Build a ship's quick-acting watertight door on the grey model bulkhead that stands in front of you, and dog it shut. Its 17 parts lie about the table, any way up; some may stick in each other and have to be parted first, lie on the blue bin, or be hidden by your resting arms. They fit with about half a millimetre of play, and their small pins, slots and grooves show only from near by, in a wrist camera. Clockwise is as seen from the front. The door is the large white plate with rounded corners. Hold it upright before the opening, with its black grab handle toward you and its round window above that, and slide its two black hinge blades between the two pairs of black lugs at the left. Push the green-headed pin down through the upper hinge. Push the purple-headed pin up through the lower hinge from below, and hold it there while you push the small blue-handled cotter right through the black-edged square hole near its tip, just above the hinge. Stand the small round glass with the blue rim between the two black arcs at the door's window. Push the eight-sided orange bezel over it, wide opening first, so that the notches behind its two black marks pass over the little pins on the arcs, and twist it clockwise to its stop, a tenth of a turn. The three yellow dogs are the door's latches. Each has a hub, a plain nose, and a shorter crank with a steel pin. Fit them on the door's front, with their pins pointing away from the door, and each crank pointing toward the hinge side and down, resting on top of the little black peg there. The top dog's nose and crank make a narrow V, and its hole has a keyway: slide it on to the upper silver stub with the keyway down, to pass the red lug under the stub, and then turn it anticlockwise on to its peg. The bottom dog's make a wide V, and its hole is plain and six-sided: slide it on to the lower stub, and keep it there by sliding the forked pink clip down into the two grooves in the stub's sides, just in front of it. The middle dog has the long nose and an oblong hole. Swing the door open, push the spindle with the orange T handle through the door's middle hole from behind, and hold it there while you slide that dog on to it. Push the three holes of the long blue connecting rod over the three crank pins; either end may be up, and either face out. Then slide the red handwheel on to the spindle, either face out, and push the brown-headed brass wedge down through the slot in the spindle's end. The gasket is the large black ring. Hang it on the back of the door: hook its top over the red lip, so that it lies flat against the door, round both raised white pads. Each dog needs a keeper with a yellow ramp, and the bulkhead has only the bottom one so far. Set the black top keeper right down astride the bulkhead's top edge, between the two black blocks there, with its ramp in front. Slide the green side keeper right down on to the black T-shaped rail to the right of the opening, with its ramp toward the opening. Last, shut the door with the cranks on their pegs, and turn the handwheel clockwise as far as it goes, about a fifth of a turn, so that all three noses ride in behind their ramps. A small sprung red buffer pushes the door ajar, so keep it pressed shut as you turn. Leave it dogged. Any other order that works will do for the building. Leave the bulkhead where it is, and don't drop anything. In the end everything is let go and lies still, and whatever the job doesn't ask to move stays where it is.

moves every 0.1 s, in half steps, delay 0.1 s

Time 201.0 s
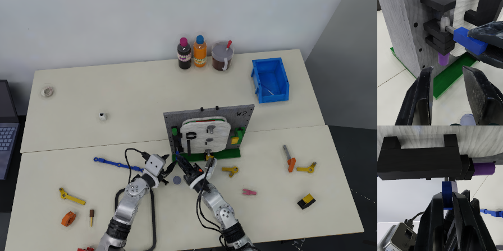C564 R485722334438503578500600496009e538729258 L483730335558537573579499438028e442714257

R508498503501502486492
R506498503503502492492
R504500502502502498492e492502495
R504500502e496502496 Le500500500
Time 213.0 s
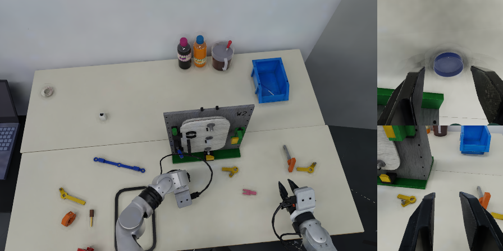C564 R566713311476533591597500525024e586706225 L485756322490596527405499469046e460697278

L496506496
L498504498
hold
hold
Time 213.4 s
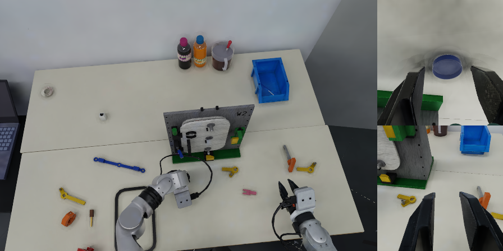C564 R566713311476533591597500525024e586706225 L485756322490596526405498469046e460698278

hold
L500500498500500498470
L500500500500500498470
L500500500500500498483
L502500500500500500489
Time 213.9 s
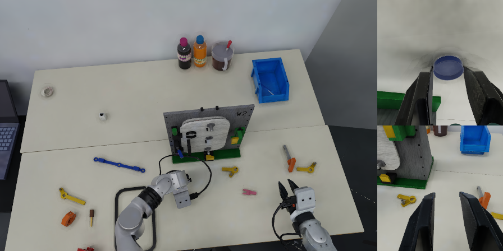C564 R566713311476533591597500525024e586706225 L484756322490596526405499469029e459698278

L504500500500500500489
L502500500500500500489
hold
hold
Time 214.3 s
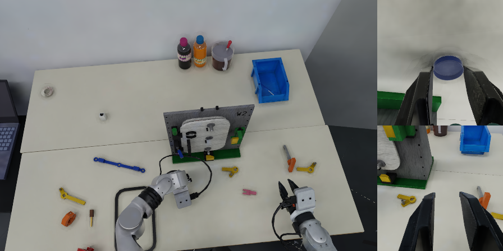C564 R566713311476533591597500525024e586706225 L484756322490596526405499468029e459698278

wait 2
L500480500
L500460500
L509454493497500492490
L519460486494500481490
L532476475491502469490
